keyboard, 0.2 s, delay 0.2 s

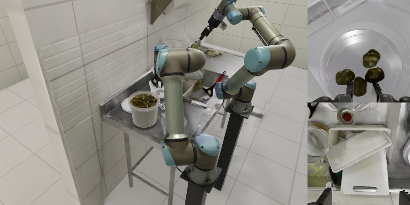R 345 532 1515, -38 88 28, -57 2 -82, 88. L 43 874 1400, 0 100 0, -99 0 -13, 27. Camera 951, 0 58 81, 100 0 0

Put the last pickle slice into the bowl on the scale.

L> r26 s1 x1
